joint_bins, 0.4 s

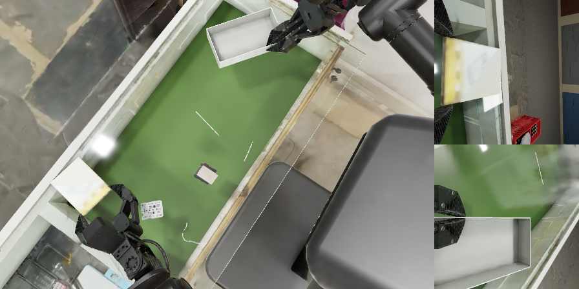R joints 20 -24 -28 -106 11 15 79, 338 -359 22, 41 58 -70, 82 -58 -1, 2. L joints 14 19 -9 -114 19 32 8, 480 205 0, 86 -13 -50, -15 -99 0, 89. Camera 208 72 850, 12 -17 -98, -82 -57 0

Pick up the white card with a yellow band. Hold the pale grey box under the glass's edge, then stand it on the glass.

130 128 123 115 127 139 134 0 129 129 130 117 131 139 130 131
